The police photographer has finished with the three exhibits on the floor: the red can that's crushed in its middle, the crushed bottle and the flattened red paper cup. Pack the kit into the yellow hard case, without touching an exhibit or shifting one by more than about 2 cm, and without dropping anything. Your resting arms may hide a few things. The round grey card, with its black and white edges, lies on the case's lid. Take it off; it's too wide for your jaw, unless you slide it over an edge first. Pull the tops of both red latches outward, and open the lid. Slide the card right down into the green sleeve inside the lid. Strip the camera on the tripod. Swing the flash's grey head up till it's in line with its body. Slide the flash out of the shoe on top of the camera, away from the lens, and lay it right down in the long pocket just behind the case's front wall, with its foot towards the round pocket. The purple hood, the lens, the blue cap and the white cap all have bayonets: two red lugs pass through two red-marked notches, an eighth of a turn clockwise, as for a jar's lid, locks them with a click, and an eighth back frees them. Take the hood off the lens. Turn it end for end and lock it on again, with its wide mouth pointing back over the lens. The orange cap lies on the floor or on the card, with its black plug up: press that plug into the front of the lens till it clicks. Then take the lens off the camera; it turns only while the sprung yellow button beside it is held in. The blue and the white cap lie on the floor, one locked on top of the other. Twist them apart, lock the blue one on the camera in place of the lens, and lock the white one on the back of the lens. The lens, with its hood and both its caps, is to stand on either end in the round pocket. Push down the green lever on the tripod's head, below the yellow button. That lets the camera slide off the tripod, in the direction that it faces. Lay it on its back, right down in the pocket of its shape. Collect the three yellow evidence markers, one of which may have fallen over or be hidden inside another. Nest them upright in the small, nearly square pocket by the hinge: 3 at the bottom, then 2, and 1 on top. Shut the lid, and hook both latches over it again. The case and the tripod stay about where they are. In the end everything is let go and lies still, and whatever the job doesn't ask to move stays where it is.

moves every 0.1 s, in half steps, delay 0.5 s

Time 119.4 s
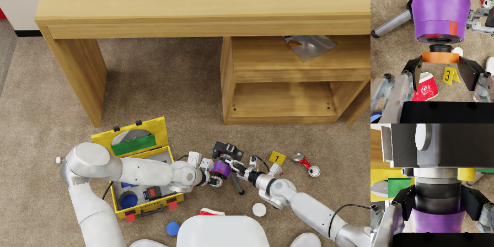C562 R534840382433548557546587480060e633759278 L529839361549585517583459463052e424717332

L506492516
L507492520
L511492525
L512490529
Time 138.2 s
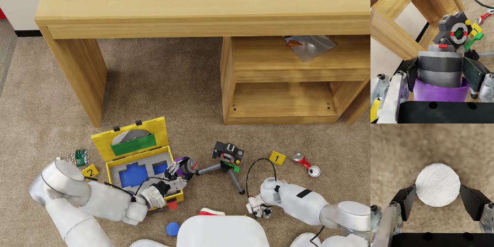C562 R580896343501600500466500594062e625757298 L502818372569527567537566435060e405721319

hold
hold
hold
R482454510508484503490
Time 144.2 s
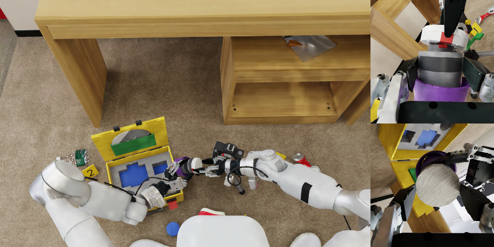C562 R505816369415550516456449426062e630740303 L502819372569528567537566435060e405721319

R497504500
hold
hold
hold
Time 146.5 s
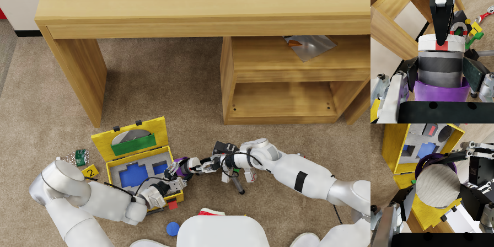C562 R503817369418557509451440436062e627739308 L502819372569528567537566435060e405721319

R499500499519488497490
R500500497511492498490
R500502497
R500502497
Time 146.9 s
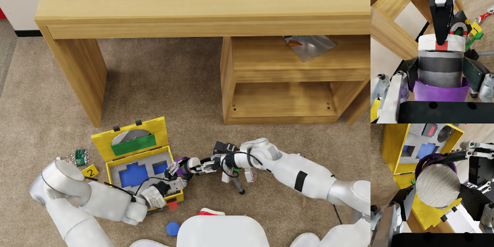C562 R503817369418557509453444431062e627739308 L502819372569528567537566435060e405721320

R499502496
R499502496
hold
hold
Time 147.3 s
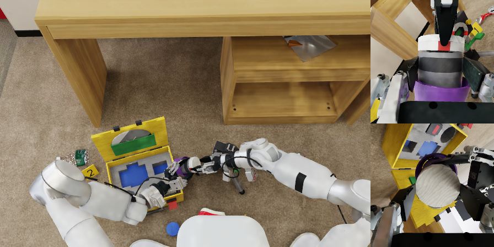C562 R503816369418557510456450426062e627738308 L502819372569527567538566435060e405721320

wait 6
R500500497
hold
hold
hold
R500500497487508501490
R500500497476516503490
R500500500500500500490
R500500500500500500490
R500500500493504501490
hold
hold
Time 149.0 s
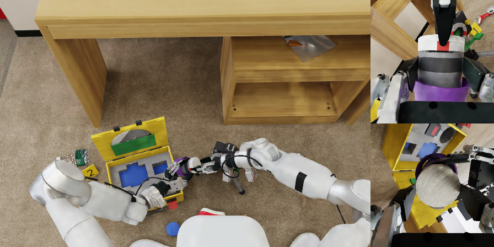C562 R503817369419557509452443433062e627738308 L502819371569528567537566435060e405721320

hold
hold
hold
hold
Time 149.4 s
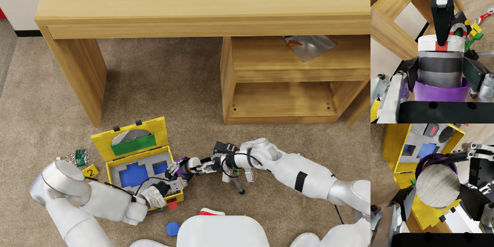C562 R503817369419557509452443433062e627739308 L502819372569528567537566435060e405721320

R494502500
R494504500
R496502498
hold
R499500499489508502490
R499500499477516501490
R499500499473518503490
R497502500474518504490
R496502498473520505490
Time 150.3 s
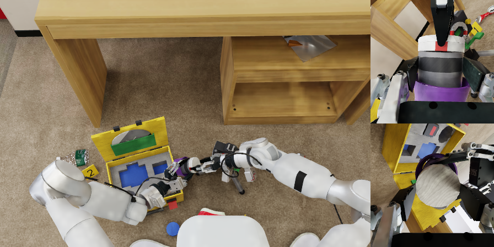C562 R503817369419557509452443433062e626739308 L502819372569528567537566435060e405721320

R496502498473520503490e498492507
R499500499473518503490e498486510
R500500497473516503490
R499500499476516503490
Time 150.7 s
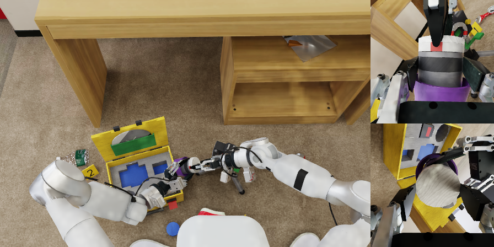C562 R503817369418557509446430454062e626740308 L502819372569528567537566435060e405721320

R499500499477516501490
R499500499480514502490
R499500499483512502490e498488507
R499500499484510503490e498484510
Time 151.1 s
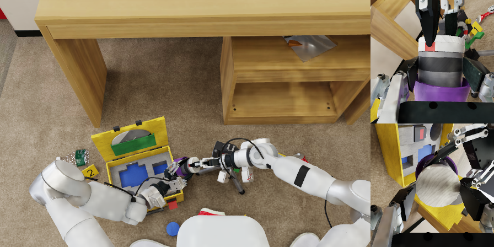C562 R502817369418557509443421477062e626740308 L502819372569528567537566435060e405721320

R500500500486510502490
R500500500484510500490
R499502499484510500490
R500500500500500500490
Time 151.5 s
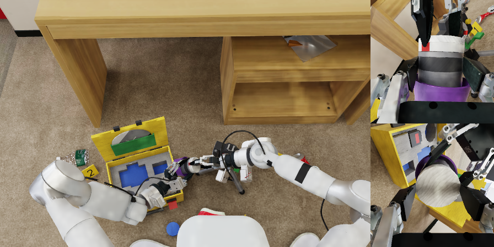C562 R502817369418557509443418493062e626739308 L502819372569528567537566435060e405721320

R500500500500500500490
R501500499
hold
hold
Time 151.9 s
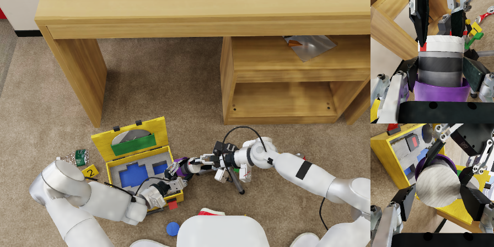C562 R503817369418557509444418506063e626738309 L502819371569528567537566435060e405721320

hold
L500500500500500500525
L500500500500500500525
L496502501499498501521
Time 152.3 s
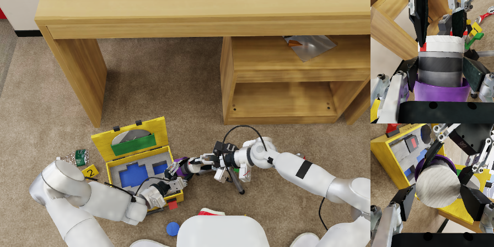C562 R502817369418556509444417507062e626738309 L502819372569528567537566435060e405721320

R500494503 L492508499500498503507
R500494503 L492510499
R500494503 L492510499
R501496504 L494508500
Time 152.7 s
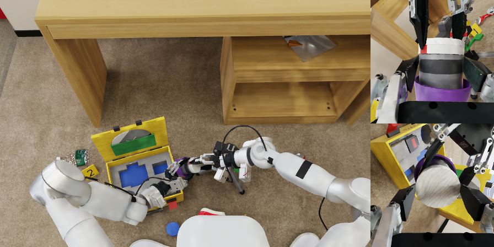C562 R503818368418557508443418507062e626738309 L503817372569526567538566435078e405721320

R500496503 L496504498
L460488464497500503500
L424474429
R500496500 L411488421479498516508
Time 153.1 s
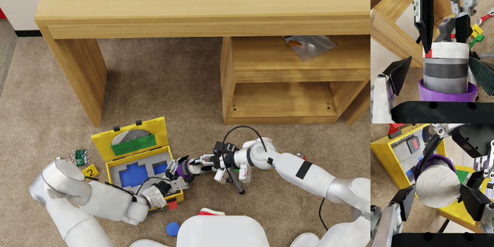C562 R503818368418557508443418507062e626738309 L503818372569527567538566435084e405721319

R501494499500502503490 L421506429463496527508
R511496485499508523490 L440500447451494530506
R519502470499512541490e531524451 L445508450443492532500
R538516437497514548490e538534429 L459500459440494526500e498398459
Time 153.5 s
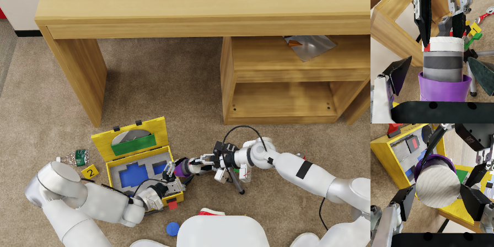C562 R503817369418557508443418507062e626738309 L495816365569528567536566435084e400715315

R543516419498516552490 L465498464441492520500e507416472
R540508395501512555490 L472494474440488513500
R533502383505508557490 L483492478439488509500
R525502374506504558490 L488488489440486502500
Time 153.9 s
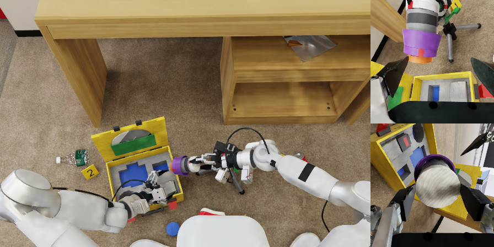C562 R503813367410542513458409507062e629740304 L479820353555564554528547416092e392697304

R517506368506502556490 L495486494441484496500
R502514415501500531490e478558469 L499484499443480489500e515512526
R496518466497498508490e490528482 L504484499441478485500e510528529
R500502503 L510482502443476478500
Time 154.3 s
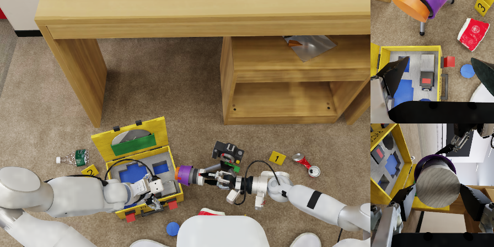C562 R510811350402502521499400504062e633749291 L473821344544588520531506405092e395683302

L514480507448474474500
R497502497 L515478508452472470500
R498502494 L518478505454472466500
R499502496 L519474507459470459500
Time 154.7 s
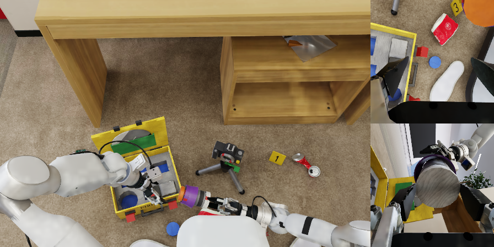C562 R513811333405478522523403501062e631758285 L474817339552583483543457421092e400683308

L519472507460468455500
L518470508465468454500
L521468508468468451500
L511482506482480471500
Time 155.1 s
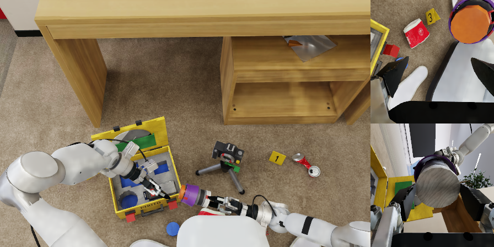C562 R513811334405478521523403501062e631759284 L479812339572563469542426447092e400692312

L501500501495494494500
L501496507
L503496503
hold
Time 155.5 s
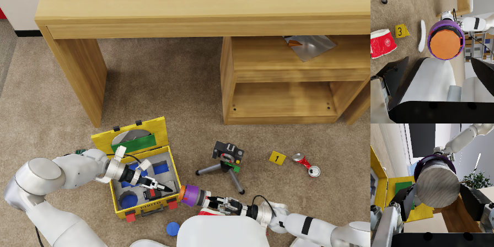C562 R512811333405478521523403501062e631759284 L483805340594524477520404479092e397706313

hold
hold
hold
hold
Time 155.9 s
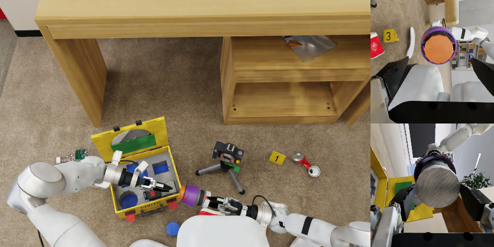C562 R512811333405478521523403501062e631759284 L483805340595523478519404480092e397710313

hold
L521506497499504499500
L540510494499506499500
L546512491499508499500
L536510495500506500500
L526510496500506500500
L520508496
L517508495
L516506494
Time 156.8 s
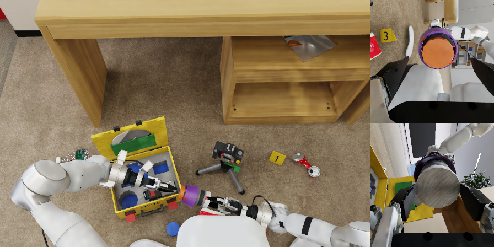C562 R512812333405478521523403501062e631759284 L489806340594522475517404480092e399711315

L517504493
L517504493
L516506494
L512504495
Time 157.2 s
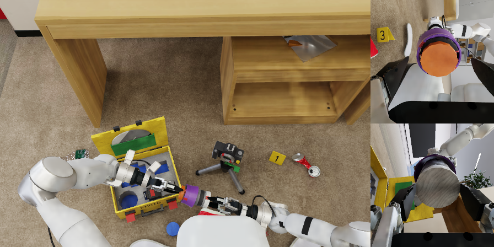C562 R512812333405478521523403501062e631759284 L494807339594522473517404480092e402712318

L506504495500500500460
L503502497500500500460
L503502497500500500467
L501502499500500500479
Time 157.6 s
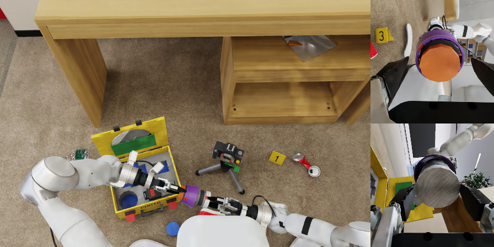C562 R512812333405478521523403501062e631759284 L497808338594522473517404480092e403713318

L500500497500502500479
L500500497500502500479
hold
hold
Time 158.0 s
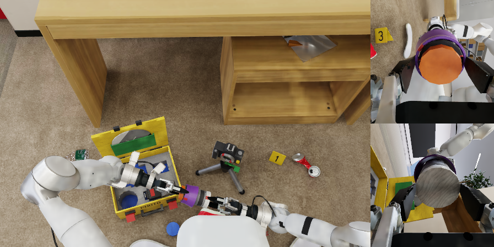C562 R513812333405478521523403501062e631759284 L497808338594522473517404480071e403713318

hold
hold
hold
hold
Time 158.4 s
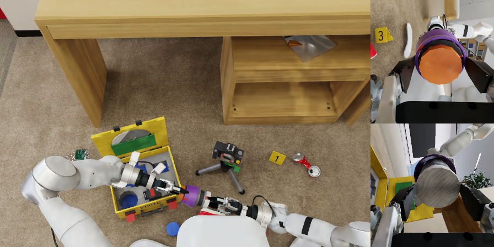C562 R513812333405478521523403501062e631759284 L497808338593522472517404479071e403713319

R499498501500500500520
R499498501500500500520
R500500500500500500517
R501502501500500500506
R501504501
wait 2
R551516497499502496460
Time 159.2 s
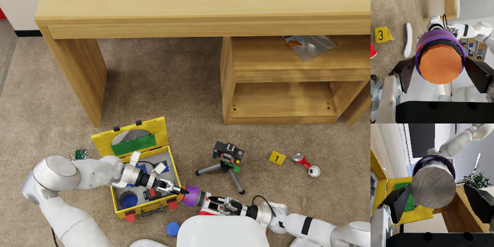C562 R512811333405477521524403502080e631759284 L497808338593522472517404479071e403713319

R602532495498504489460
R620560536489516464460
R603570574484524445460
R589554595484526439460 L448526511510502526490
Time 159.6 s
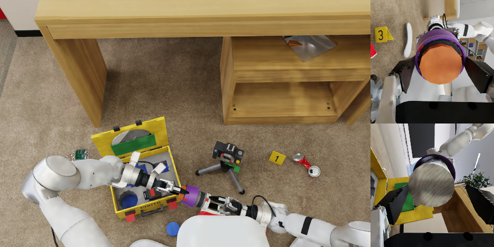C562 R513811333405477521524403501077e633757283 L497808338593522472517404479071e403713319

R586548600484526439471e536434468 L400550519519504552490
R586548600487526440488e526450475 L375552531524504564490
R583546600487526440500 L381548522524506564490
R582548601484526439500 L381550520525506561490
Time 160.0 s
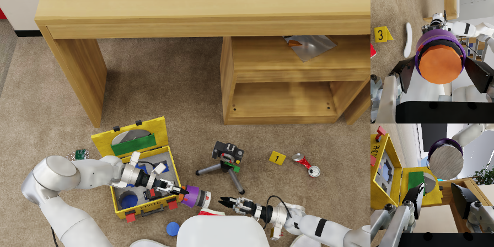C562 R532823340405501531502400508029e638750279 L497808338593522472517404479071e403710318

R579544604485524441500 L381550520525506561490
R541520565494514466500 L380552518523506562490
R501496526501504492500 L381550520523508562490e531446508
L383550518523508562490e540458521
